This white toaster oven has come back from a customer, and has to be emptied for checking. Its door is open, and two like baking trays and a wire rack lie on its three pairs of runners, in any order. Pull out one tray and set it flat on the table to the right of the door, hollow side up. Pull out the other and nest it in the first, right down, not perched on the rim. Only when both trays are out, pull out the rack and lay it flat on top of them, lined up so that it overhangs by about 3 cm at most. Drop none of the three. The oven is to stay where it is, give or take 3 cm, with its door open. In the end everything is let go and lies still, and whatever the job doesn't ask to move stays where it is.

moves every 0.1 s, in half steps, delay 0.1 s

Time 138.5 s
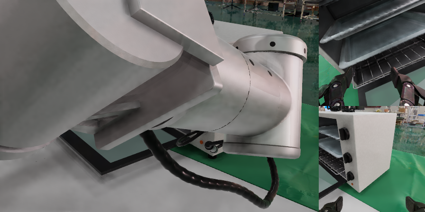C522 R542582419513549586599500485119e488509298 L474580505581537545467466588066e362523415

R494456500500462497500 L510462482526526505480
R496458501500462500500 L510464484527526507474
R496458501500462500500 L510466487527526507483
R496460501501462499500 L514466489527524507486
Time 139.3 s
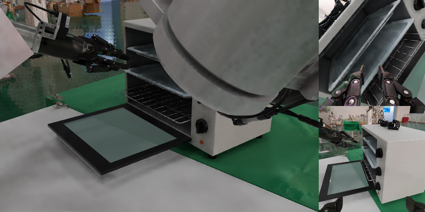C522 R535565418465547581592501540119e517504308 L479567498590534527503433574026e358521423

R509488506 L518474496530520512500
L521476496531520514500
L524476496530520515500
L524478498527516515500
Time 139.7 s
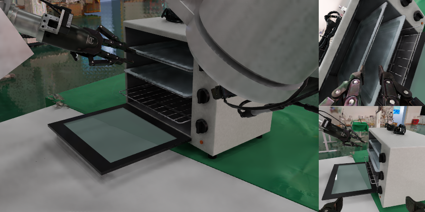C522 R536562419460547579589499545119e522504312 L482563498590538522520420556026e356520430

Re507488496 L521480498523514511500
Re507486496 L517484497518512510500
L511492500510506507500
L513488498507504504500
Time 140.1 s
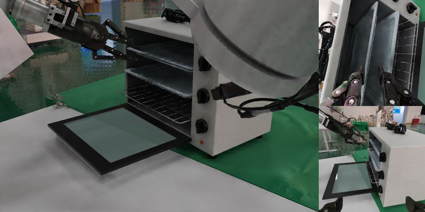C522 R536562419460547579589500545119e522502312 L486561498588543520531415542026e355517438

L511492500510506507500
L511490500511508508500
L513490498511508508500
L513490498511508508500
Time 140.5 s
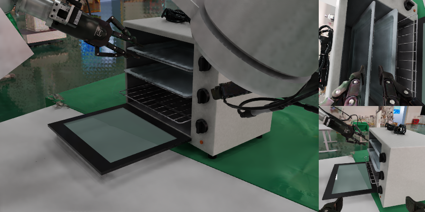C522 R536562419460547579589499545119e522502312 L487560498587546520538414536026e355517442

L510492499507504504500
L504494499
hold
hold
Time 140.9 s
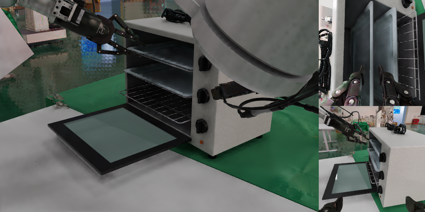C522 R536562419460547579589499545119e522502311 L488559498586548520541414531026e356517445

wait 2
L521512504
L544524510
L554526511
L554524511
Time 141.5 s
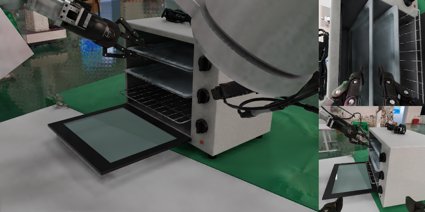C522 R536562419460547579589499545119e522502311 L493562499586548520541414531026e360520446

L542522508
L534518505
L521512504
L514508503
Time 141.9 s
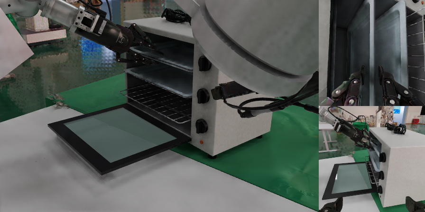C522 R536562419460547579589499545119e522502311 L501566500586548520541414531026e367525448

L506506503500502500475
L501504501500502500475
L499504504500500500484
L500500503500500500490
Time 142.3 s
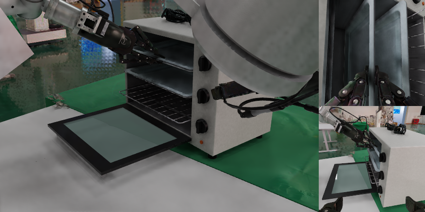C522 R536562419460547579589499545119e522502311 L503567500586547519541414531012e369525449

L500500503500500500490
L500500503500500500490
L479498485497500506490
L454498466493500510490
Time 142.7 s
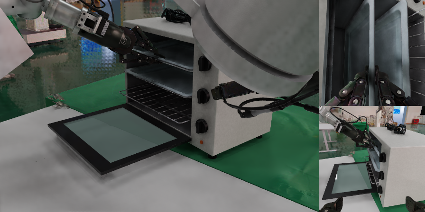C522 R536562419460547579589499545119e522502311 L502567500586548519541415532012e368525448

L442496457496502507490
L440496455499502504490
L453496465
L454496464
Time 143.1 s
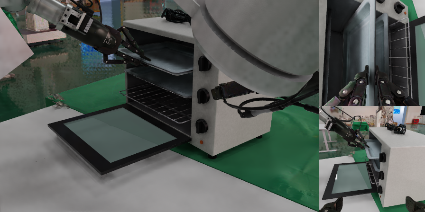C522 R536562419460547579589499545119e522502311 L491567492583553516545418534011e359519444

L447496459
L444500457499500501490
L443500458
L442498457
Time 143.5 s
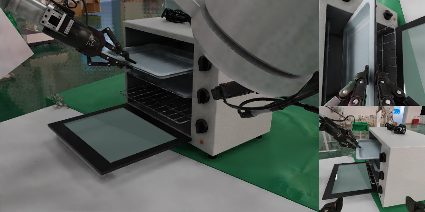C522 R536562419460547579589499545119e522502311 L481566485583553516545418534011e349512436

L443502458
L443502458
L442500457
L443502458
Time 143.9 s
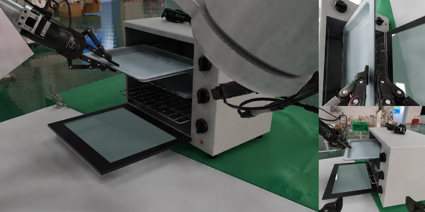C522 R536562419460547579589499545119e522502311 L471566476584552516545417533011e342501426

L443504455
L443502452
L449502455
L461506445499502501490
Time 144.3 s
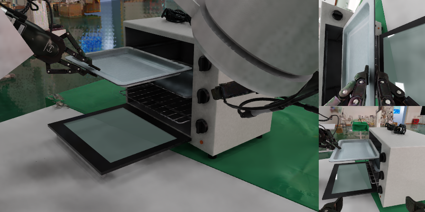C522 R536562419460547579589499545119e522502311 L460566467583553516546418533011e339492412

L471508435499506501490
L480506438497506500490
L491512441499510499490
L501520434499514499490
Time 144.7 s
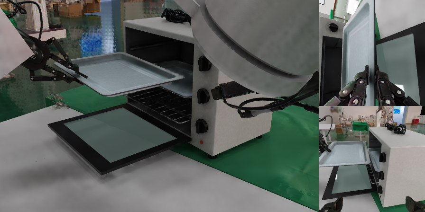C522 R536562419460547579589499545119e522502311 L455568456584553512548418531011e341488401

L506522428497514500490
L514522432497516500490
L519526432499520499490
L522530432499522499490
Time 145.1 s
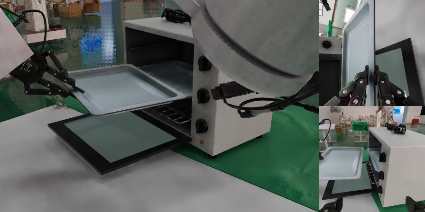C522 R536562419460547579589499545119e522502311 L456573442584554502551418526011e343489398

L515516459499512499490
L517516460499514499490
L518524448499518499490
L523530433499522499490
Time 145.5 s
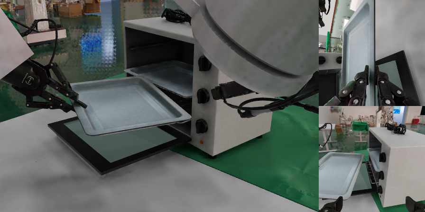C522 R536562419460547579589499545119e522502311 L458578432584554492554418520011e343493401

L517516457500514497490
L521516462500514497490
L526530453500518500490
L535532445499522499490
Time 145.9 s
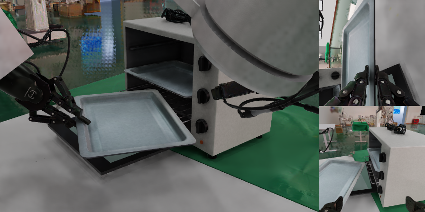C522 R536562419460547579589499545119e522502311 L462584422582554483556418513011e344499405

L545530452499520499490
L551534457499520499490
L556534460499520496490
L555536461500520497490
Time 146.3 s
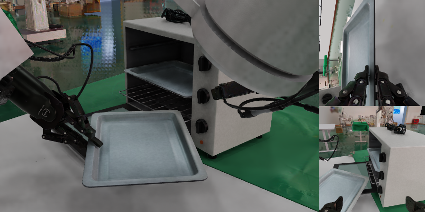C522 R536562419460547579589499545119e522502311 L470592413579554471558418505011e349509412

L555536464499520499490
L559532463497520497490
L539518480500512497490
L538520478499510499490
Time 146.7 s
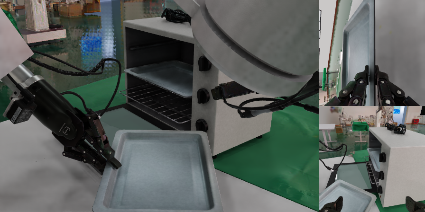C522 R536562419460547579589499545119e522502311 L479599407575554460557418498011e359521418

L541528473499514499490
L546526470499514499490
L537518480500510500490
L530512481499508499490
